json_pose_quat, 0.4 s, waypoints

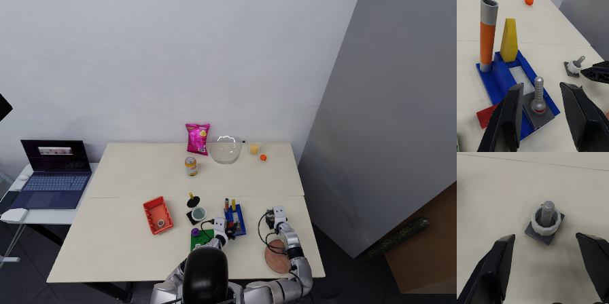R 369 -280 49, 74 16 -66, 19 -98 -2, 57. L 317 -81 108, 80 -50 -32, -38 -85 37, 34. Camera -107 -39 1089, 65 -2 -76, -2 -100 2
{"right": {"position": [0.369, -0.280, 0.049], "rotation": [0.049, -0.907, -0.082, -0.411], "gripper": 0.057}, "left": {"position": [0.317, -0.081, 0.108], "rotation": [0.270, 0.811, -0.065, 0.515], "gripper": 0.034}}

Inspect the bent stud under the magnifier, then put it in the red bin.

{"right": {"position": [0.370, -0.282, 0.049], "rotation": [0.045, -0.907, -0.081, -0.411], "gripper": 0.058}, "left": {"position": [0.335, -0.102, 0.074], "rotation": [0.284, 0.806, -0.070, 0.515]}}
